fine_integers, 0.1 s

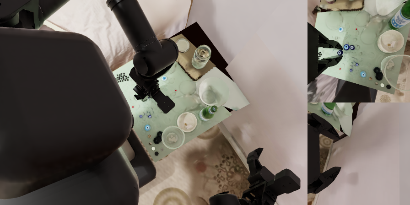R 469 -337 159, 78 22 -59, 27 -96 0, 94. L 228 99 37, 1 0 -100, -98 -19 -1, 21. Camera 137 -102 986, 10 17 -98, 85 -52 0
46852,-33733,15948,-26666,-3644,-13604,9437,22775,9942,3662,-24219,19898,-31,2114

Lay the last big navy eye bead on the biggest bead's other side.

46852,-33733,15948,-26666,-3644,-13604,9440,23955,11260,3379,-24178,19963,18,1276
